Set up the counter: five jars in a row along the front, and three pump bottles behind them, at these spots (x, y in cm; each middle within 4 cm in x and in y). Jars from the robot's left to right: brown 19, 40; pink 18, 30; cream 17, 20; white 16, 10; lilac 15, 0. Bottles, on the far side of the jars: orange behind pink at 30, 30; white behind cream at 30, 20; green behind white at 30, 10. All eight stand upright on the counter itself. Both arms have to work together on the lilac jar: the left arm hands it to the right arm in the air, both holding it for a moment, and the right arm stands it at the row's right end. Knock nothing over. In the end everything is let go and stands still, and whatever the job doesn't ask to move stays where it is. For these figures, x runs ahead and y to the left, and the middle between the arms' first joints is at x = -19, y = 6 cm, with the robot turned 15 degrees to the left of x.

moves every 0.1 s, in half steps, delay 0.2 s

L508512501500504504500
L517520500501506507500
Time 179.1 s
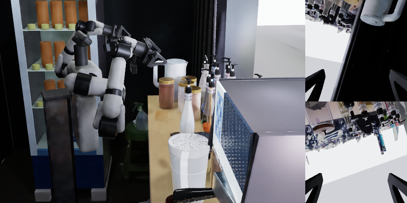C520 R510587628585538536474470592089e457637562 L464587743586536536453531582089e373635751

L533540504501512513500
L544552503503516519500
L534540501502512516500
L532536500503512514500
L540546503502516516500
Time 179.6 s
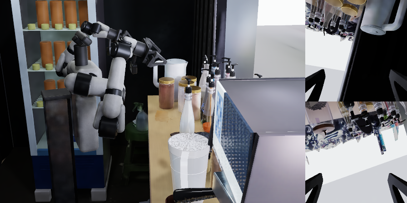C520 R510587628585538536474470592089e457637562 L470596745584545530455526586089e374634752

L543554506501518518500
L542550504503518519500
L545552505503518519500
L543550504503518519500
L542552502503518519500
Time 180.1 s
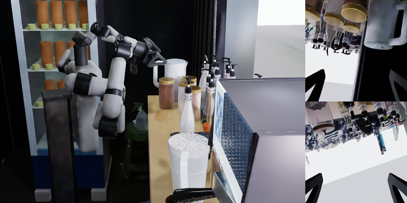C520 R510587628585538536474470592089e457637562 L480608747580556521464517592089e377629755

L546550503503520519500
L543550504503518519500
L542550504504518517500
L544552503506520517500
L542552504503518519500
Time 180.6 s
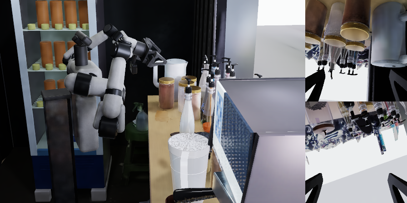C520 R510587628585538536474470592089e457637562 L491621749573568512476509597089e384621759

L538544502504518517500
L533538503503516514500
L528536500504514512500
L523530501503510510500
L515520500501508507500
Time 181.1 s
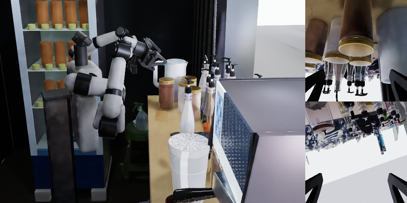C520 R510587628585538536474470592089e457637562 L500633751564577505489503599089e393613761

L513516501500506506500
L512514498500506506500
L511514500500506506500
L509512499500506504500
L511512500
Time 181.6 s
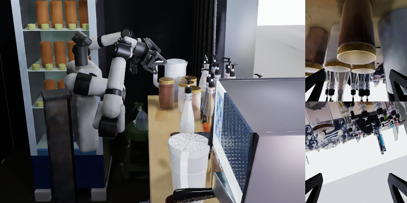C520 R510587628585538536474470592089e457637562 L504638751560580503495501600089e397609762

L511514500500504504500
L509512499500504504500
L506504500
L503500499
hold
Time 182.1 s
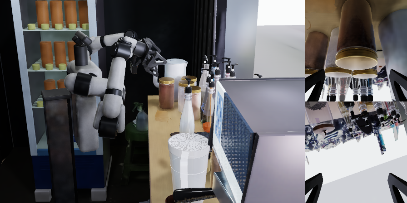C520 R510587628585538536474470592089e457637562 L506641751557582502498499600089e400608762

hold
hold
hold
hold
hold
L507510499
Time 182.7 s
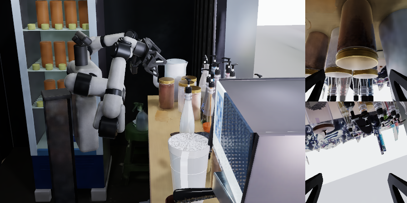C520 R510587628585538536474470592089e457637562 L506641751557582501498500600089e401608762

L513520501
L523540501
L530552501
L530556499
L529550498
L524536499e520482499
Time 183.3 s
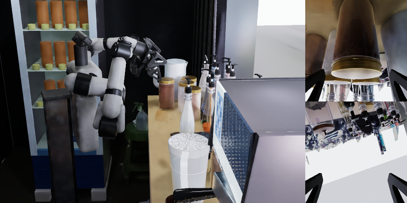C520 R510587628585538536474470592089e457637562 L511648752557582501498500600089e404608762

L520528499e517476500
L515514495
L517502494
L510504497
L505502498
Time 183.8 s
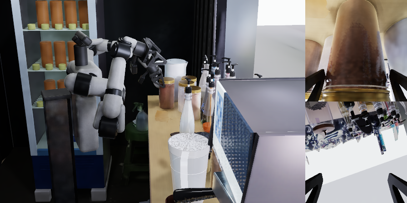C520 R510587628585538536474470592089e457637562 L516657752557582501498500600089e408606762

L503500499498500499470
L501500498498500499470
L501500498500500500474
L501500498500500500474
L501500498500500500474
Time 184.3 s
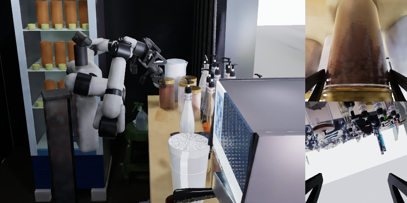C520 R510587628585538536474470592089e457637562 L517657752557582501498500600087e409606762

L500492500
L500482500
L500470500
L500456500
L505460504e500474496
L509468506e499480497
L508478501
L506482496
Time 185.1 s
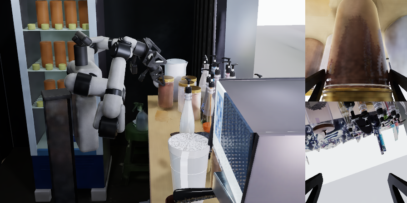C520 R510587628585538536474470592089e457637562 L515654752555584501498501600087e409603761

L506480496
L506480496
L505484498
L503490499
hold
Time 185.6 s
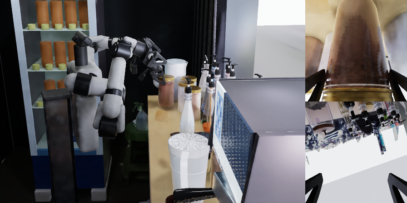C520 R510587628585538536474470592089e457637562 L516653752556583501498500600087e409602761

hold
L489490506
L477484514
L457490528
L450498534
L459504527
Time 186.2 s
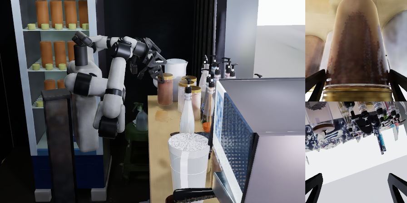C520 R510587628585538536474470592089e457637562 L513650753556583501499500600087e406603762

L468510520
L472512517
L473516515
L484522509
L493522501
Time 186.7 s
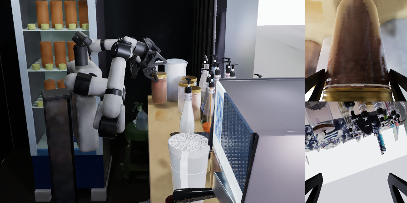C520 R510587628585538536474470592089e457637562 L505651759557582501498500600087e398610763

L497522501
L497518501
L497518503
L497520501
L497522501
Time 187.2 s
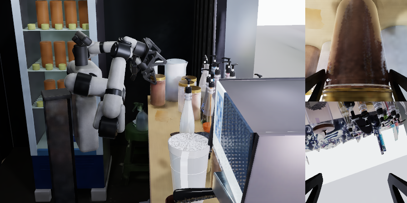C520 R510587628585538536474470592089e457637562 L504655759557582501498500600087e397612763

L497518501
L497512503499500502514
L497508501
L497508501
L497508501
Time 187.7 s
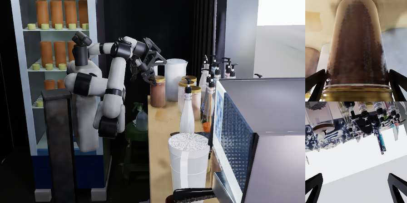C520 R510587628585538536474470592089e457637562 L504657759557582501499500600087e396613763

L495512502
L495512502
L496508500
L497506501
L497504501
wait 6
L494492500
L485482500
L477462499
L473446498
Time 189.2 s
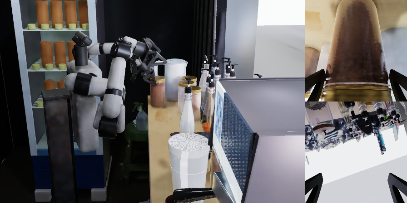C520 R510587628585538536474470592089e457637562 L502657759556583501498500600089e396614763

L483442493
L491450490502498494500
L515462478501496492500
L536466469503496488500
L552474461503494486500
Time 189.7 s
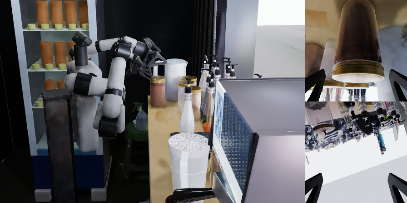C520 R510587628585538536474470592089e457637562 L498648758557582501497501600089e393614762

L560476453505494487500
L551480458504496489500
L552482456504496489500
L557486454503494488500
L559488450504494489500
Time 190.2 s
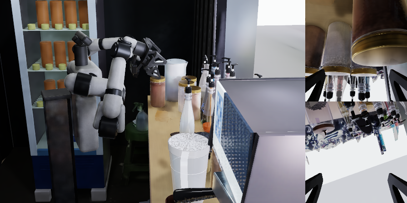C520 R510587628585538536474470592089e457637562 L509643750565576505491500600089e398609762

L551500454504494489500
L542512461502494490500
L533518466500496494500
L528512473501496496500
L522504478
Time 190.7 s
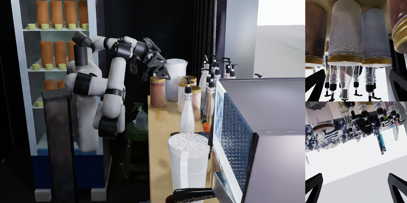C520 R510587628585538536474470592089e457637562 L522643740572569511485500599089e405603761

L516504481501498496500
L514504486500496494500
L512506486
L512506486
L514502486501498496500
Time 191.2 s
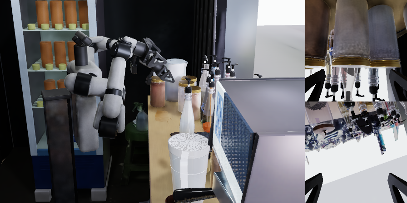C520 R510587628585538536474470592089e457637562 L526645737574566513483500598089e409602761

L513500488
L511502489501496496500
L508500490
L503498493
L502496494
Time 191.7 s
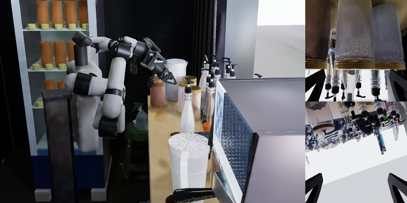C520 R510587628585538536474470592089e457637562 L529647735575565515481500598089e412602760

L501496496
L501494496
L501494496
L501496496
hold
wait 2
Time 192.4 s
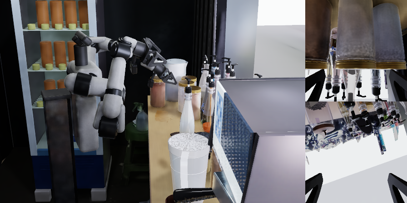C520 R510587628585538536474470592089e457637562 L529646734575565515480500598089e413601760

hold
L511508500
L519516501
L534530507
L545540511
L546544510
L541544506e550480483
L534532507e541474484
